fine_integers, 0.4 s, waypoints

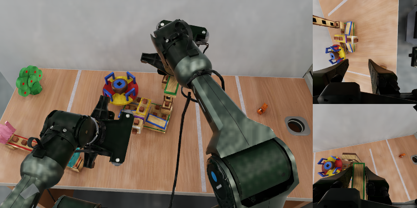R 347 -57 222, 48 -6 -88, -19 -98 -3, 31. L 196 116 143, 46 -8 -89, -87 16 -47, 53. Camera -112 -31 712, 58 3 -81, 6 -100 0
34656,-5665,22248,30146,-3082,7730,3064,19596,11564,14305,-17839,21369,-5279,5292

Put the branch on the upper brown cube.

34996,-5944,22113,29892,-3105,7575,0,19523,11562,14200,-17867,21396,-5246,5344
